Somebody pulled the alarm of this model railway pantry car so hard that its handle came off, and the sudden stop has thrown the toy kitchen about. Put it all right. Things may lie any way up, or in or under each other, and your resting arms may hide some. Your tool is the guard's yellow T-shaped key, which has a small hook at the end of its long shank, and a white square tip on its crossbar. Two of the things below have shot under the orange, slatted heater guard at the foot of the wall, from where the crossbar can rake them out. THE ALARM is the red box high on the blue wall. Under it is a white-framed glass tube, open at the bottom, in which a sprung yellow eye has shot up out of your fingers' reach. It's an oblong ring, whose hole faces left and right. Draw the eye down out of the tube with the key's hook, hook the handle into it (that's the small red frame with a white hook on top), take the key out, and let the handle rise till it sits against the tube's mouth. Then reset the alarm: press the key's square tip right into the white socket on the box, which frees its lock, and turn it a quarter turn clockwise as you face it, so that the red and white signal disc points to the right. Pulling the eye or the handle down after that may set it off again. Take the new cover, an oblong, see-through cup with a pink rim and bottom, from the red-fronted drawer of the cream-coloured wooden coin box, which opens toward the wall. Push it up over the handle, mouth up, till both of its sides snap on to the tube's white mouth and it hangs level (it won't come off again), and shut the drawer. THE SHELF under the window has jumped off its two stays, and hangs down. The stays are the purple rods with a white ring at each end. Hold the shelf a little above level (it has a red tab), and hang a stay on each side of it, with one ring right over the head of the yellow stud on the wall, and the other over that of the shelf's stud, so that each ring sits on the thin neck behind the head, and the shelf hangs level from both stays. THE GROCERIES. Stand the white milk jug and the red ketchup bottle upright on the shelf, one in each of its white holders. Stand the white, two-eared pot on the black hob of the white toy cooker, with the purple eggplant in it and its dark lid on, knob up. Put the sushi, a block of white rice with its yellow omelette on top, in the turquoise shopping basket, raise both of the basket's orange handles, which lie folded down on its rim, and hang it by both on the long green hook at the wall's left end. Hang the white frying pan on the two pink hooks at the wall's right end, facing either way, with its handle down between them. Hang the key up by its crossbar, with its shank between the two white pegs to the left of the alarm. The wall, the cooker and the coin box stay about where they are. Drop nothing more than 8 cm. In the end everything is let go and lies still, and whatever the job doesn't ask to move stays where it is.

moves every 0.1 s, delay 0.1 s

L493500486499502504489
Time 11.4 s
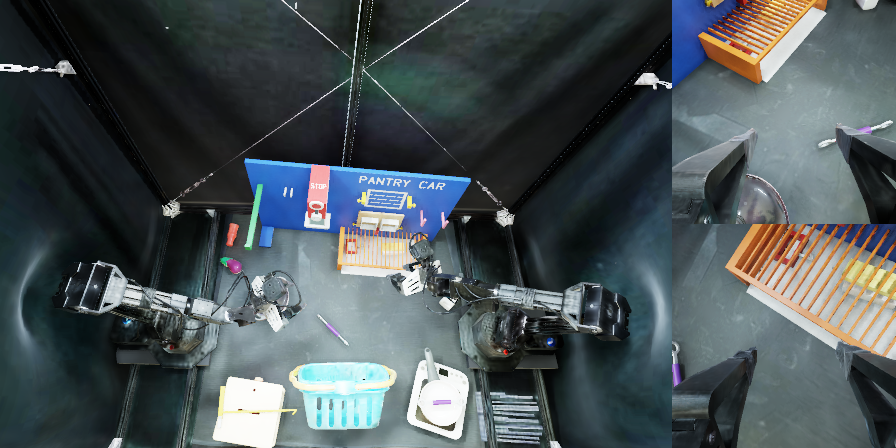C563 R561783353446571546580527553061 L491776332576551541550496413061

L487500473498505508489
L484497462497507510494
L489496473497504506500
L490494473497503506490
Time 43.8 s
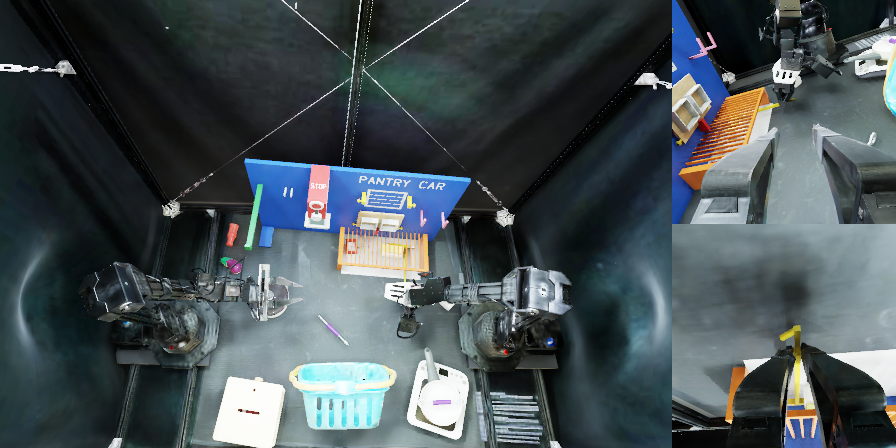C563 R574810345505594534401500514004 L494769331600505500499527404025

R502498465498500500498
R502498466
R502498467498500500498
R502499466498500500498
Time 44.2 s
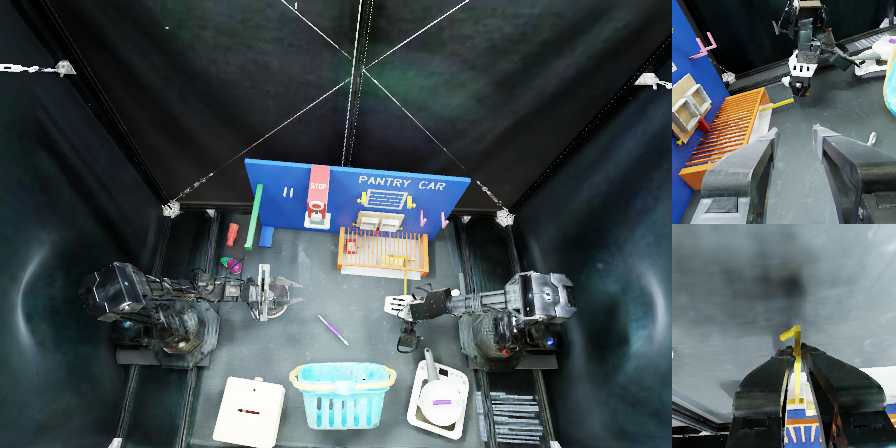C563 R573810336505594533401500514004 L494769331600505500499527404025

R502499466
R501500466
R501500467
R499499470
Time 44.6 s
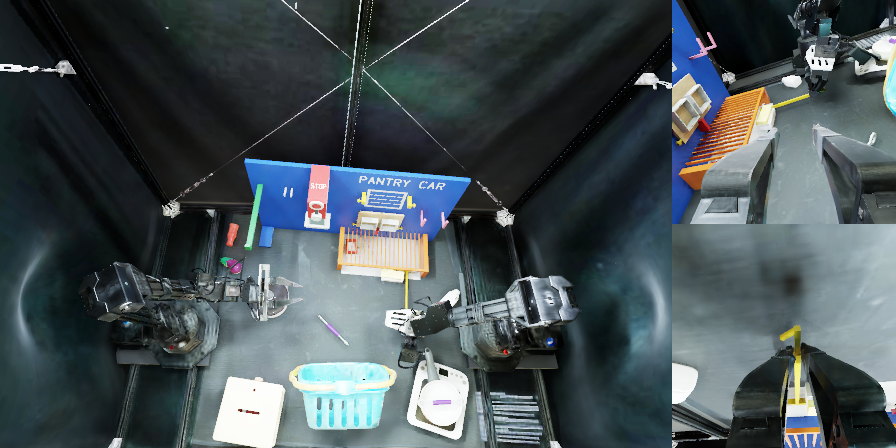C563 R574810325505595532401500514004 L494769331600505500499527404025

R499500478
R499500481
R500501483
R500501483
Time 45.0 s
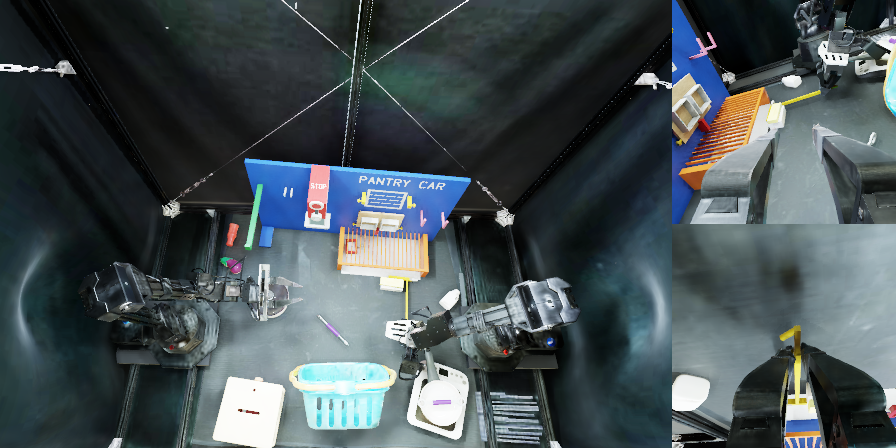C563 R573810317505595532401500514004 L494769331600505500499527404025

R500501485
R500500488
R500501489
R500501489
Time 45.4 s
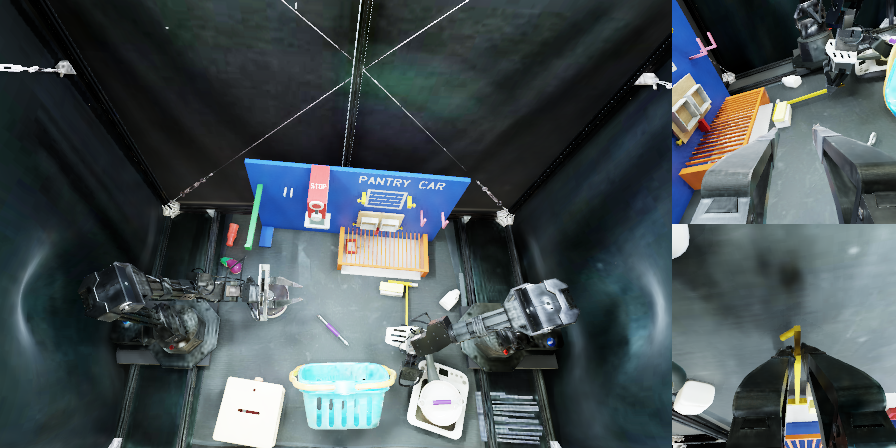C563 R573810314505595532401500514004 L494769331600505500499527404025

R500501488
R500501490
R501501493
R501500495
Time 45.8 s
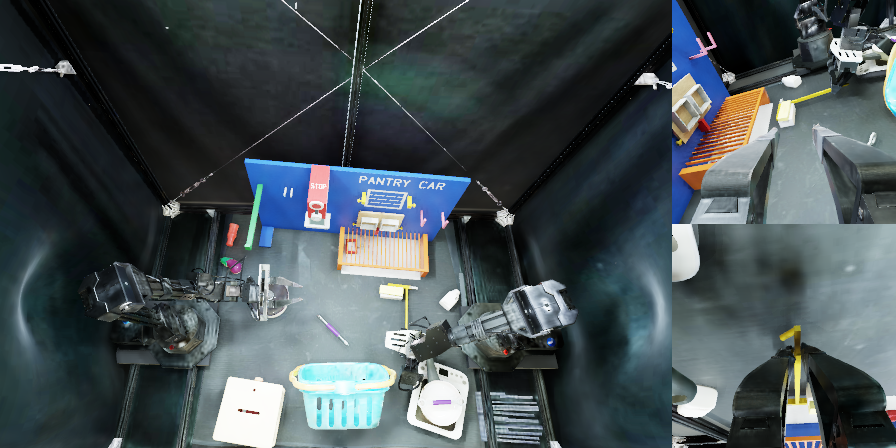C563 R573810312505595532401500514004 L494769331600505500499527404025

R501500496
R501500497
R501500497
R501500497
hold
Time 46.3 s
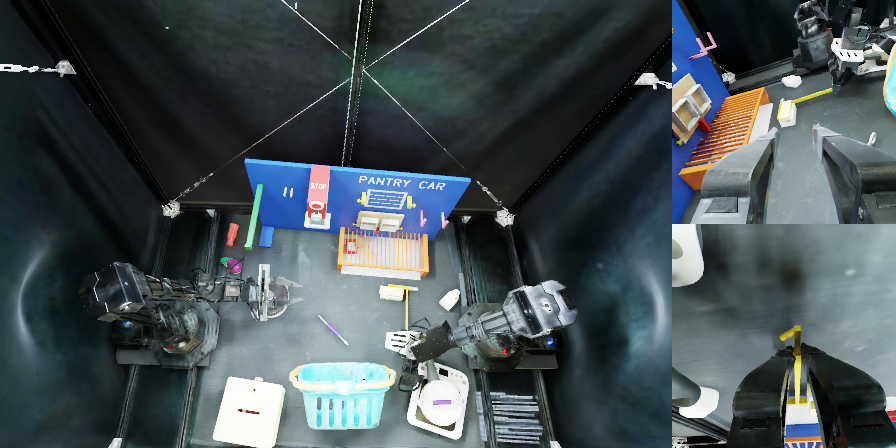C563 R573810311505595532401500514004 L494769331600505500499527404025

hold
hold
hold
R500491505
R501482510
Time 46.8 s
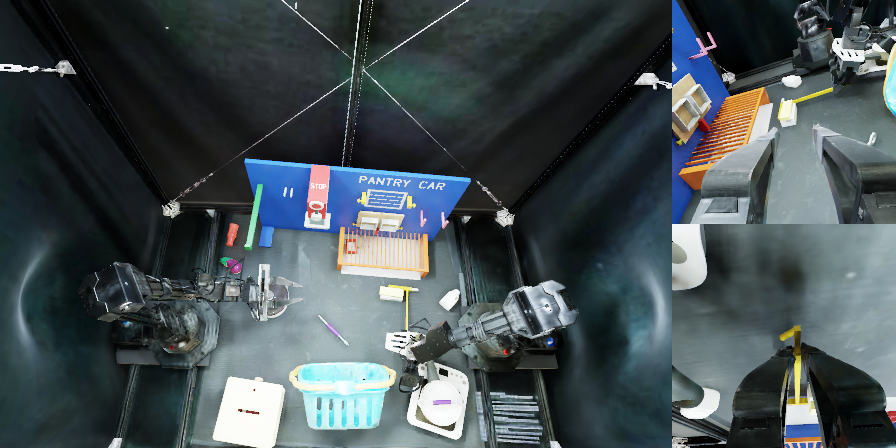C563 R573810311505595532401501514004 L494769331600505500499527404025

R499470514
R498463516
R491459526
R485457535501501501498
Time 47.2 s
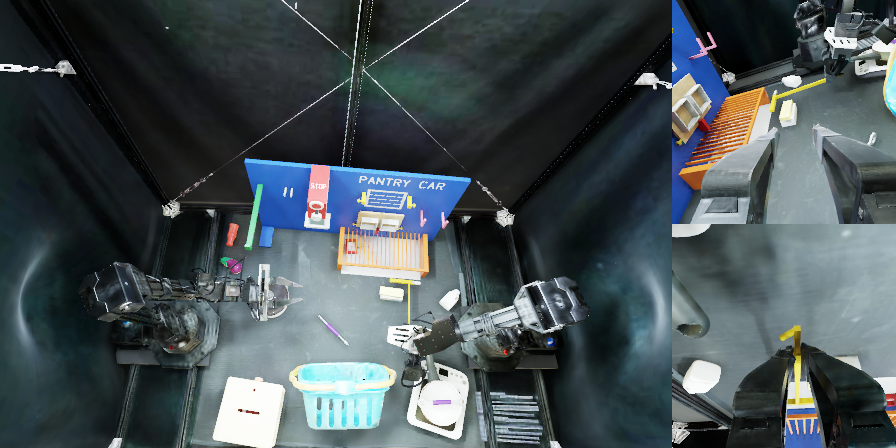C563 R573799315505595532401501513004 L494769331600505500499527404025

R479465538502501501498
R475472534503501501498
R474478529504500500498
R468491520504500499498
